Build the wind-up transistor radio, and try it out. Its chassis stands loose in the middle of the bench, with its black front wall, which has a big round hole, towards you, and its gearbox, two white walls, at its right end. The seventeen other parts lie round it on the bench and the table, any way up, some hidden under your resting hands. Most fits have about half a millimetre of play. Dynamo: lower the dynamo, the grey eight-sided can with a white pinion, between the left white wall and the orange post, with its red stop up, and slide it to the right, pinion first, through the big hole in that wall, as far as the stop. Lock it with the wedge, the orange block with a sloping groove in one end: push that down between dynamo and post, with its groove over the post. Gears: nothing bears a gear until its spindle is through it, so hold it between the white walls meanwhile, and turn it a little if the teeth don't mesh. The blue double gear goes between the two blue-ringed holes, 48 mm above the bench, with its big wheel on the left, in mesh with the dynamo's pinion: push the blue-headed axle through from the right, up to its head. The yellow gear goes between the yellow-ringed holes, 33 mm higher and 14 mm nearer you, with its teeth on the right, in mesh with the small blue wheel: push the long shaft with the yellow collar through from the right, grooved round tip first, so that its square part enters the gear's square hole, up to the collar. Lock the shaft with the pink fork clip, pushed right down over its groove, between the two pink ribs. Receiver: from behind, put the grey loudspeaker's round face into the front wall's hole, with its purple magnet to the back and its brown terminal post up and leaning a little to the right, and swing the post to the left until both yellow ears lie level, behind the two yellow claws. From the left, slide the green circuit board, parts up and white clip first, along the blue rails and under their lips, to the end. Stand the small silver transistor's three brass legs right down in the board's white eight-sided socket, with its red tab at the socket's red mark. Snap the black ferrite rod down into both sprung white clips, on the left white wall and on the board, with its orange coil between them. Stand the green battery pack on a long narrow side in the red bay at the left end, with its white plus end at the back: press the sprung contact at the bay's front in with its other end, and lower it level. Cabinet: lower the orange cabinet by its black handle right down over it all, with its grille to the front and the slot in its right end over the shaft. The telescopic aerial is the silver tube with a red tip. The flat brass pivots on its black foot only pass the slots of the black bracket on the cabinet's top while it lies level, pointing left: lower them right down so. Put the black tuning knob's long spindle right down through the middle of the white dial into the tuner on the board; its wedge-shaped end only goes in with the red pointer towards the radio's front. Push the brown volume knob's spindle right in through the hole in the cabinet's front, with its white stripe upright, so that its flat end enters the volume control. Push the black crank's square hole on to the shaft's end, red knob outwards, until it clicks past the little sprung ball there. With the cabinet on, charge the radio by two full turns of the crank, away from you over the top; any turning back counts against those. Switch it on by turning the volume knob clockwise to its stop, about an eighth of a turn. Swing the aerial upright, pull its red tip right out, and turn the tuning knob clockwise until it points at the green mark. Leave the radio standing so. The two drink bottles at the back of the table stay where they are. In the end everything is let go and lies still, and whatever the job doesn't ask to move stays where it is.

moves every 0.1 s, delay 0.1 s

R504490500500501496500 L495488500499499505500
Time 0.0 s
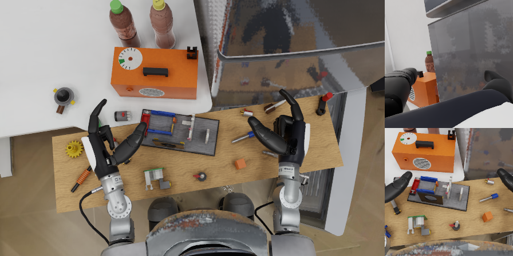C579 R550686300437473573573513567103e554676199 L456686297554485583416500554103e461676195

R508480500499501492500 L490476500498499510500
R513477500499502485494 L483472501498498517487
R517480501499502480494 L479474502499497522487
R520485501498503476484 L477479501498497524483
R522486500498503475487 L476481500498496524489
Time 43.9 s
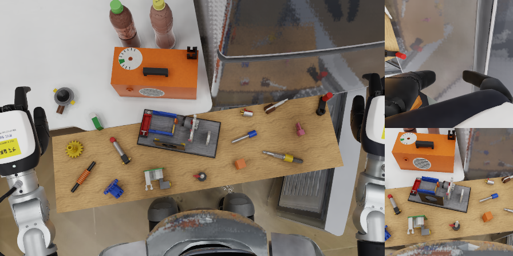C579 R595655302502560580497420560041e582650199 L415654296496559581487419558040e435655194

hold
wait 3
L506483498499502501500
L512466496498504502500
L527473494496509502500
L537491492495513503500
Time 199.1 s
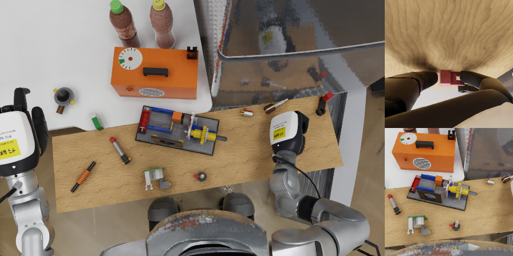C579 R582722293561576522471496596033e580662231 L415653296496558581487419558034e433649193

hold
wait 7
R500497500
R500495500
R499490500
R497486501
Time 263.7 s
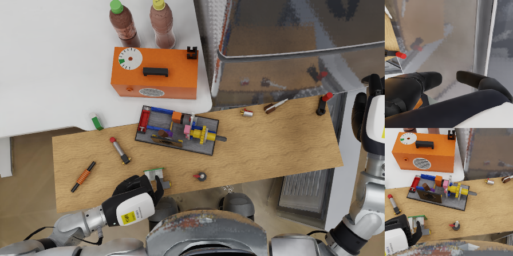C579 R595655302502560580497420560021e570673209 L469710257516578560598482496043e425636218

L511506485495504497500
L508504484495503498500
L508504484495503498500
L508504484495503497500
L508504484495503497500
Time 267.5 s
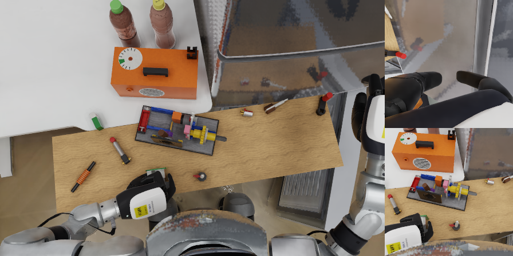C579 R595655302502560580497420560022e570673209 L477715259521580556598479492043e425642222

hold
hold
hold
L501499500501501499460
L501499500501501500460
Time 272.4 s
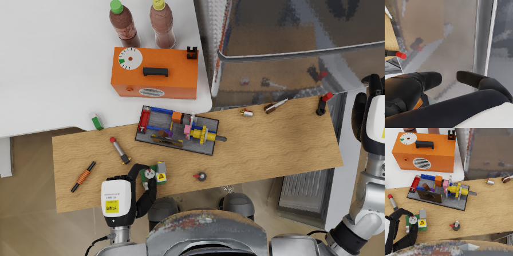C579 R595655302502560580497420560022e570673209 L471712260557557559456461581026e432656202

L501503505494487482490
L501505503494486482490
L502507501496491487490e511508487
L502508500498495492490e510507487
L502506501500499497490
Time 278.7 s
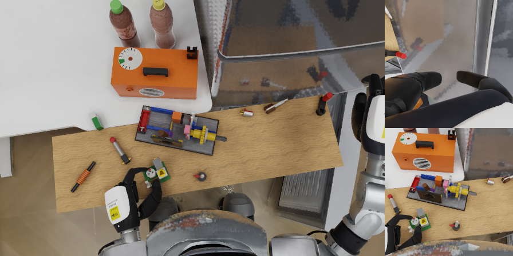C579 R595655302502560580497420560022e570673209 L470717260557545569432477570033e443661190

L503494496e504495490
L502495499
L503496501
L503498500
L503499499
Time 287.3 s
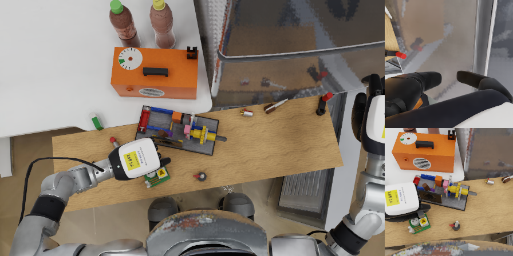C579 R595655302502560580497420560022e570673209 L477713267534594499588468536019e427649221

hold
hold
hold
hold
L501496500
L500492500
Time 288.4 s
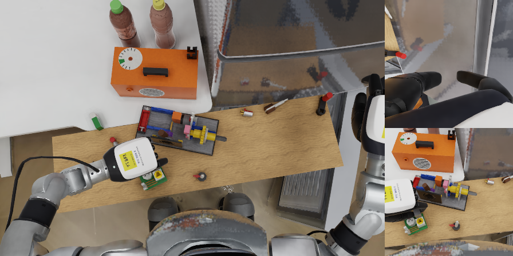C579 R595655302502560580497420560023e570673209 L474706264532595497586473543019e425640218

L502483511505479498490
L502489513506478498490
L500492512506478499490
L499493511505478499490
L498494510505478500490
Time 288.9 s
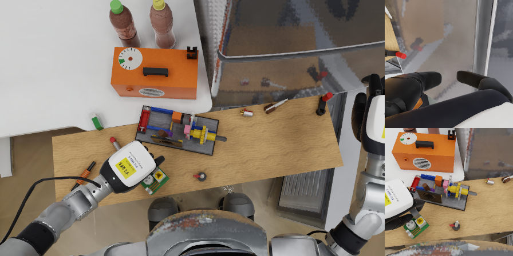C579 R595655302502560580497420560023e570673209 L473704265532595508567472569019e425630212

L498494508505478500490
L497496506504478500490
L497497503503479500490
L498498501503479501490
L500498499503481502490
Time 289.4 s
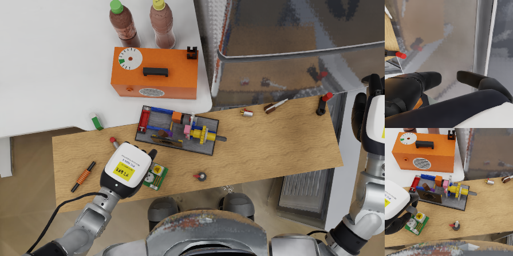C579 R595655302502560580497420560023e570673209 L471704266527594519537471588019e427634205

L501497499503481502490
L500500499503482502490
L501503500504481501490
L502504500504488502490
L502504500503495503490
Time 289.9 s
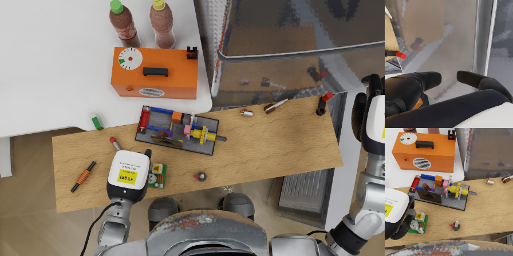C579 R595655302502560580497420560023e570673209 L470708266520594527507472596019e432648194

L502503500503500503490
L503501501504501501490
L504500502504501501490
L505500503504501501490
L506500502503500500490
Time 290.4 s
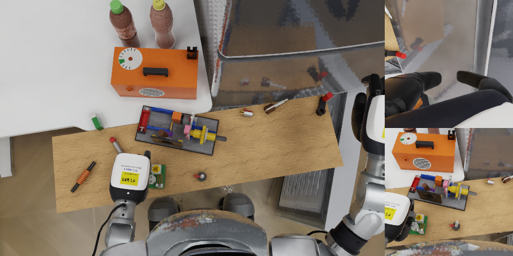C579 R595655302502560580497420560023e570673209 L469712266517595527505472596019e435652193

L505497501503501501490
L505494501504502501490
L505493501504502501490
L505493501504502501490
L505493501503502501490
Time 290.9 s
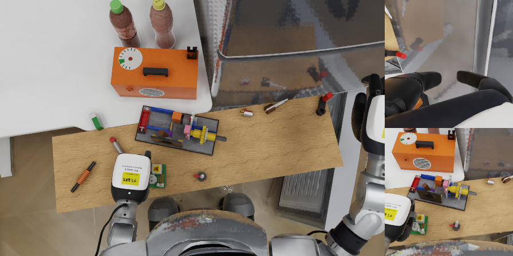C579 R595655302502560580497420560023e570673209 L469713265517595527504472596019e436654192

L505493501503502501490
L504494502503502500490
L503494502
L503495502
L502497501
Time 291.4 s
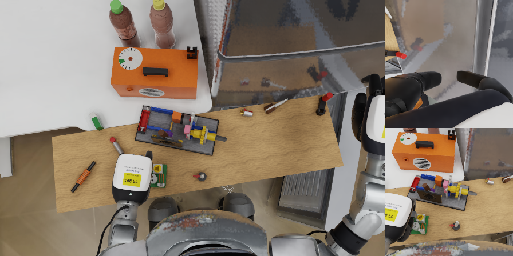C579 R595655302502560580497420560023e570673209 L470712266517594529506470595019e436654192

hold
hold
hold
L501503500500499499490
L501505501501498498490
L501507501
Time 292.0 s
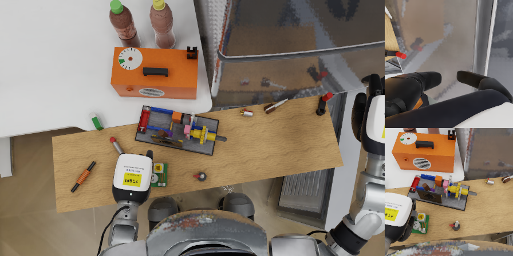C579 R595655302502560580497420560023e570673209 L470711266517594531505468595019e436654192

L499509499
L499509498
L499509498
L500507498
L500505498
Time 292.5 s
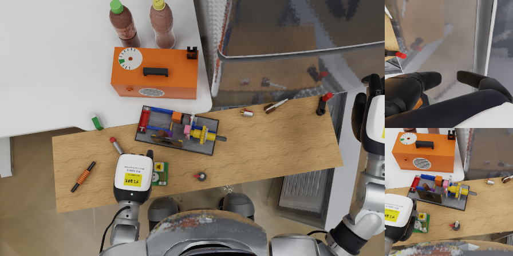C579 R595655302502560580497420560023e570673209 L470713267518593532505467594019e437656192

L500504498
L499504498
L499504498
L499504498
L499504498
L500500500500500500490
hold
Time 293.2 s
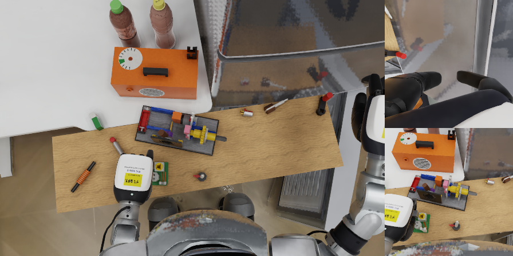C579 R595655302502560580497420560023e570673209 L470713267518593532505467594019e437656192

hold
hold
L500500500500500500519
L500500500500500500519
L500500500500500500514
L500500500500500500505
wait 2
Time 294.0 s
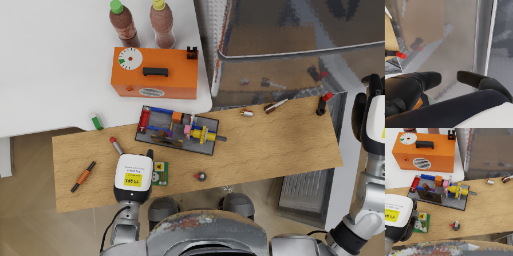C579 R595655302502560580497420560023e570673209 L470713267518593532505467594026e437655191

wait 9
L500495499
L501489497
L501484497
L501480499
L502481503504502500500
L503481505507504499500
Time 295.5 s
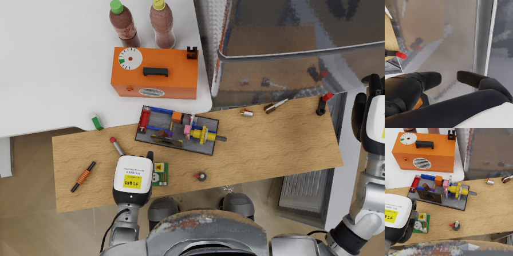C579 R595655302502560580497420560023e570673209 L471709265519593531505468594026e436652191

L504482508510507499500
L506484509511508498500
L507484510512510498500
L507485510514511498500
L507484511515514499505
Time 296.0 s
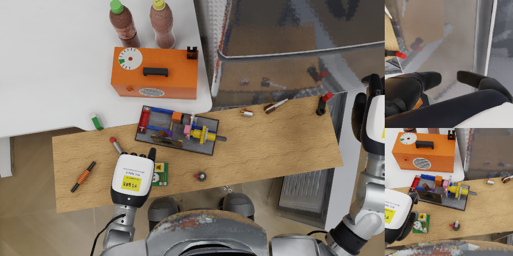C579 R595655302502560580497420560023e570673209 L474702269525587544517452586026e433649193

L507484513516515499505
L506484513516516501506
L506485513515516501506
L505487512514517502508
L505488511513518503507
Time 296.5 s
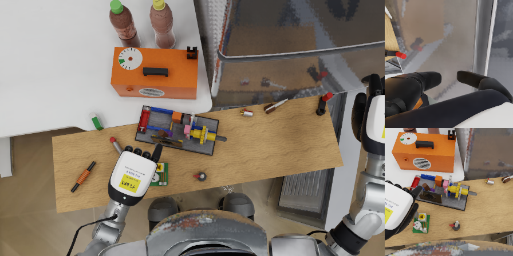C579 R595655302502560580497420560023e570673209 L478694274537575555538434565031e429647199

L503489511512518505507
L502489511512517506506
L501488511511517507507
L501488511510518508506
L501489510509519509506
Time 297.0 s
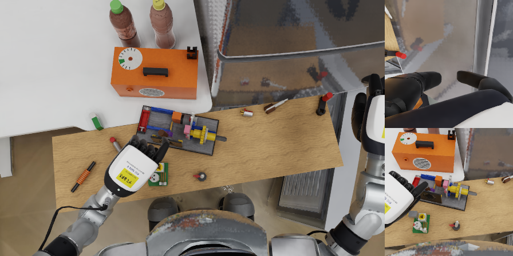C579 R595655302502560580497420560023e570673209 L481689278546569555560429538036e427645208

L500489511508518509506
L498489510506518511509
L497489510504518512508
L496489510502517513507
L495489510501516513506
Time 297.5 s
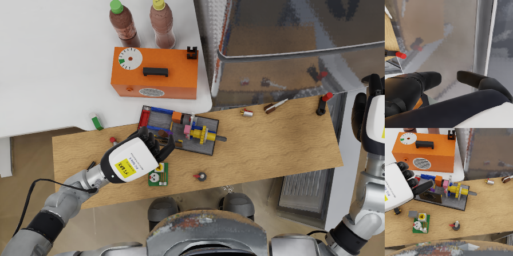C579 R595655302502560580497420560023e570673209 L483686280550574545579440510042e425641217

L494489508499515513505
L494490507497515514500
L493491505495513514500
L492492504493512515500
L491492502490510515500
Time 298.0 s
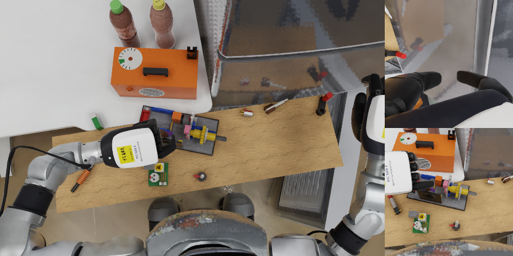C579 R595655302502560580497420560023e570673209 L482684280542586529591460489043e426637227

L490493501488509515500
L488495498486506515500
L488495496485505514500
L487495493484503513500
L487497491482501512500
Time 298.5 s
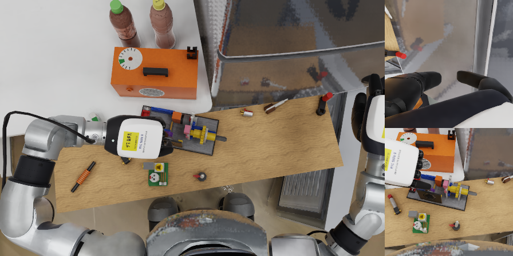C579 R595655302502560580497420560023e570673209 L478684277520598505596481479043e429635239

L485501487481498511500
L485505484481497510500
L485512482482495507500e505492507
L487517482484493504500e503495504
L491517485487493502500
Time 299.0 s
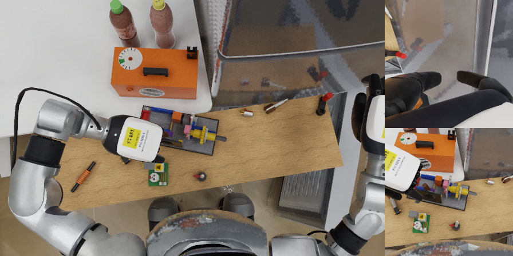C579 R595655302502560580497420560023e570673209 L469692267502597476599495484043e433634246

L499521490492494498500
L502524496496494497500
L504523499498494497500
L506517504500495497500e502504503
L508512507501496496500e503501504
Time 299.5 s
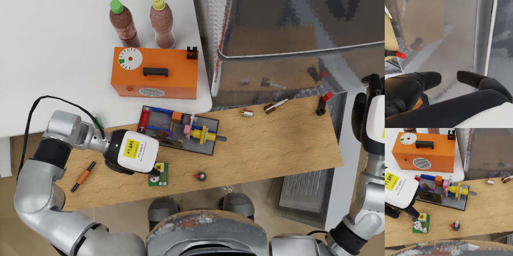C579 R595655302502560580497420560023e570673209 L467704260501593464599495489043e433638246

L508510508502496496500
L509508509502496496500
L509504511503496496500
L508502511503496497500
L507501511503496497500
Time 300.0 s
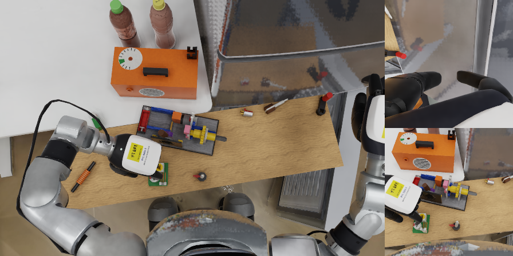C579 R595655302502560580497420560023e570673209 L468711259501593464599495488043e434640247

L508501511503496497500
L508501512503496496500
L507500512503496496500
L507497512503496496500
L505495511503496497500
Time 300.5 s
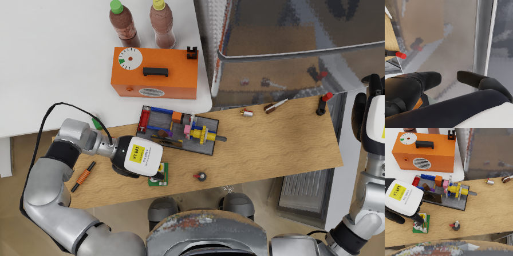C579 R595655302502560580497420560023e570673209 L468714259502593464599494489043e434642247

L505494511502496498500
L505493512503496498500
L506492512503496497500
L507491513503496496500
L506493510502497497500
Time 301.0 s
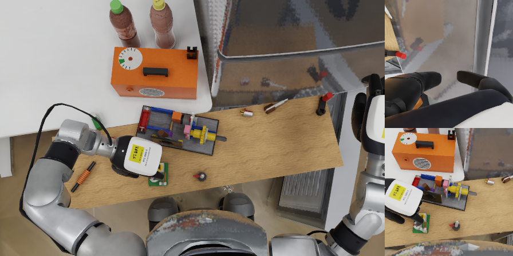C579 R595655302502560580497420560023e570673209 L469713260503594465599494490043e434642247

L504495508501498498500
L503497504
L501499502
hold
hold
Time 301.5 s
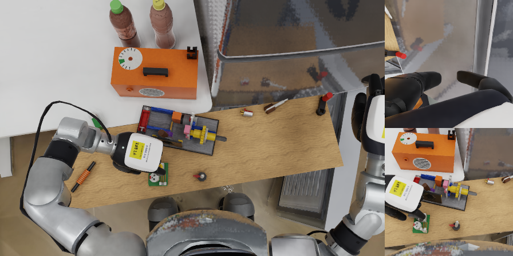C579 R595655302502560580497420560023e570673209 L470712262505594466599492492043e434641247

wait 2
L500503498
L501506497
L501506498
L503507498
L504507497501499500500
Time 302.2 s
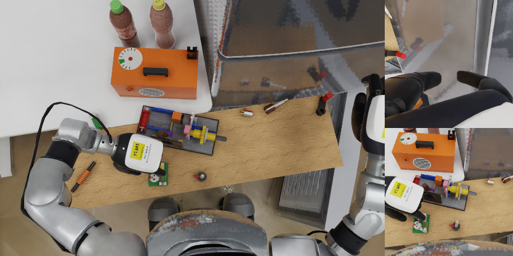C579 R595655302502560580497420560023e570673209 L470714261504594466599492492043e434642247

L503506498
L504505498
L504506498
L504506497
L504506497
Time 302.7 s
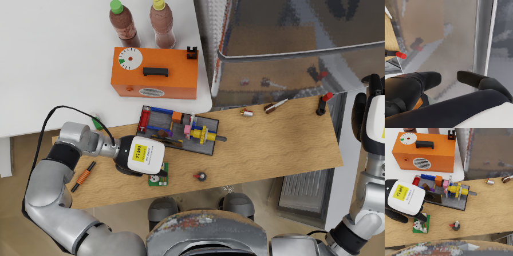C579 R595655302502560580497420560023e570673209 L471716260504594466600493493043e434643246

L504507496500499499500
L504506497
L504506497
L504507497
L504506497
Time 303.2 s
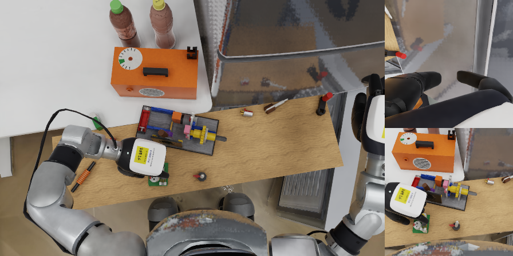C579 R595655302502560580497420560023e570673209 L472719259505594466600492494043e434645245

L504506497
L504507497
L504506496
L503504498
L501502499
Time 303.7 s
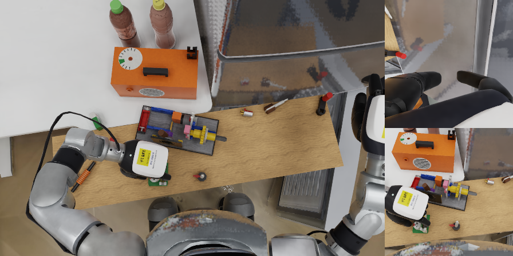C579 R595655302502560580497420560023e570673209 L473721258505594467600492494043e434646245

L501501498
hold
hold
hold
L501500499500499500460
L500500500500499500460
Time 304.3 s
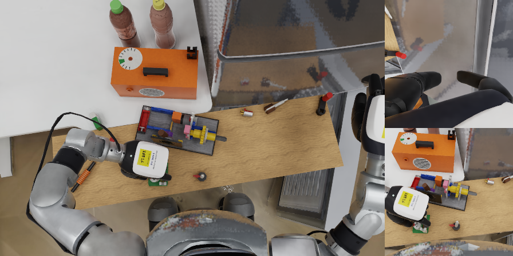C579 R595655302502560580497420560023e570673209 L473721258505594467600492494026e434647245

L501500500500500500478
L500500500500500500481
L500500500500500500481
L500500500500500500481
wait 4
L500495500
L500491500
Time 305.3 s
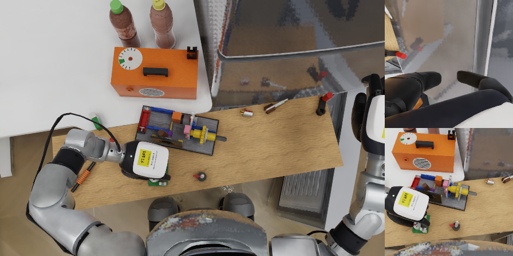C579 R595655302502560580497420560023e570673209 L473721258505594467600493495026e434646245

L501487500
L502485500
L502470500
L502455500
L502441504502498497490
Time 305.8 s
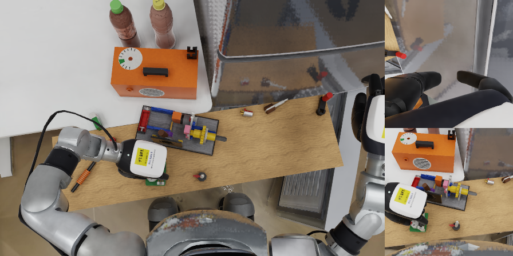C579 R595655302502560580497420560023e570673209 L471711259504595468600494495026e431641242

L502437507504496495490
L497452516509490494490
L496468522511486492490
L494484528512482493490
L494490532513481493490
